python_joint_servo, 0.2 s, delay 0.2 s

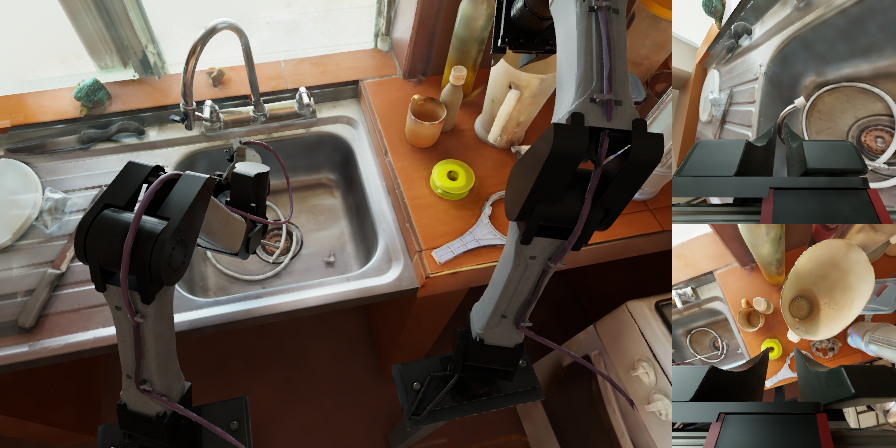R joints -19 107 124 -70 0 -2, 411 -375 446, 57 -19 -80, -29 -96 2, 39. L joints -26 119 47 35 -47 14, 424 169 164, 81 42 -41, 9 -78 -62, 11. Camera -116 13 907, 51 -11 -85, -20 -98 0
right.servo_j([-0.335, 1.876, 2.166, -1.215, -0.004, -0.042])
right.gripper.move(0.039)
left.servo_j([-0.455, 2.070, 0.825, 0.603, -0.824, 0.241])
left.gripper.move(0.011)

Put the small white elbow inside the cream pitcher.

right.servo_j([-0.284, 1.814, 2.025, -1.161, 0.021, -0.008])
right.gripper.move(0.058)
left.servo_j([-0.455, 2.068, 0.825, 0.601, -0.824, 0.241])
left.gripper.move(0.000)
